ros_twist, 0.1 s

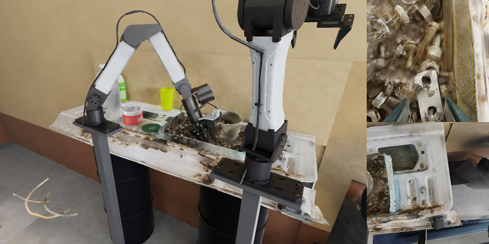R 270 -358 411, 49 -1 -87, -2 -100 0, 98. L 243 -49 27, -2 -47 -88, -100 1 1, 29. Camera -448 -387 440, 77 50 -40, 54 -84 0

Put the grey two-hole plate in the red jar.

right_twist: {linear: {x: 0.000, y: 0.000, z: 0.000}, angular: {x: 0.00, y: 0.00, z: 0.00}}
right_gripper: {position: 0.098}
left_twist: {linear: {x: -0.006, y: -0.005, z: -0.029}, angular: {x: 0.00, y: 0.00, z: 0.00}}
left_gripper: {position: 0.028}
